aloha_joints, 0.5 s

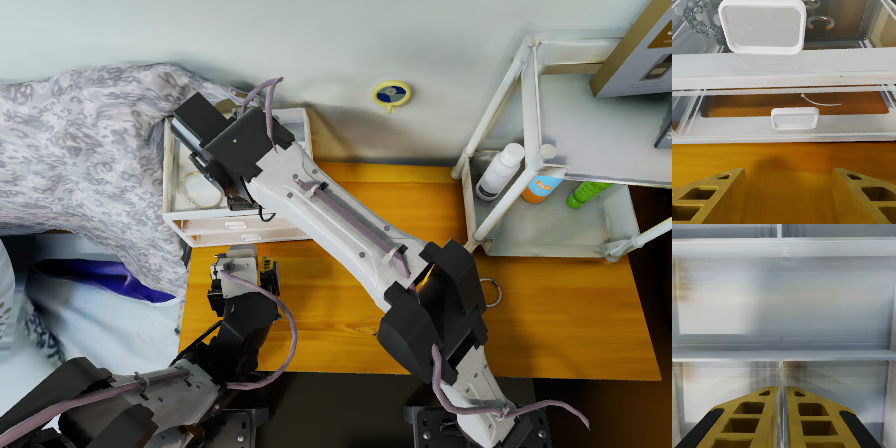R joints 47 128 124 -73 14 42, 358 97 152, 32 0 -95, 6 -100 2, 3. L joints -38 84 4 45 -37 -22, 270 145 46, 89 6 -45, 6 -100 -1, 47. Camera 65 -4 776, 35 0 -94, -1 -100 0
[-0.670, 1.463, 0.069, 0.788, -0.641, -0.383, 0.50, 0.817, 2.227, 2.163, -1.280, 0.237, 0.729, 0.03]

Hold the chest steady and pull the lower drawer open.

[-0.604, 1.616, 0.133, 0.901, -0.585, -0.338, 0.51, 0.817, 2.227, 2.162, -1.277, 0.235, 0.728, 0.00]
